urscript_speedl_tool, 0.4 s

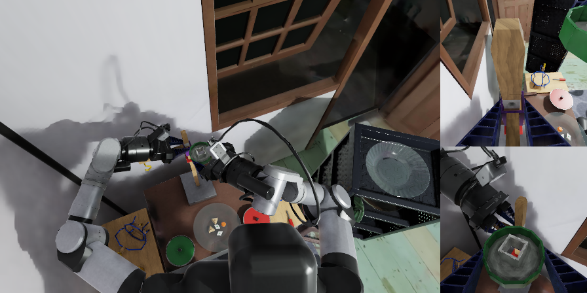R -73 782 378, -72 37 58, 63 0 78, 76. L -136 864 448, 84 44 32, 36 -1 -93, 29. Camera 1342, -1 89 46, 100 1 0

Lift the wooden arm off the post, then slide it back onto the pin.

speedl(in_tool([0.000, 0.000, 0.000, 0.00, 0.00, 0.00]), a=5) # right
rq_move(169) # right
speedl(in_tool([0.137, 0.000, -0.066, 0.00, 0.00, 0.00]), a=5) # left
rq_move(255) # left
